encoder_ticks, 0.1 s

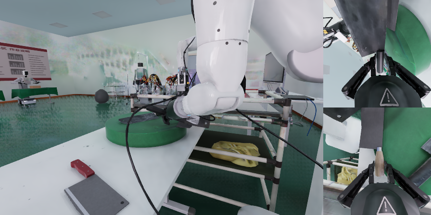R joints 88 -68 -77 61 -103 -74 15, 316 -107 89, -15 22 -96, 94 35 -6, 35. L joints -31 59 91 -29 130 -77 24, 301 123 145, 74 -61 -29, 6 48 -87, 31. Camera -98 709 306, 57 -80 -19, -82 -58 -2
3054,1271,1177,2743,872,1204,2222,35,1690,2719,3079,1723,3526,1173,2318,31

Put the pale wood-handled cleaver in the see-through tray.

3054,1271,1177,2743,872,1204,2222,0,1691,2712,3077,1709,3523,1179,2323,0
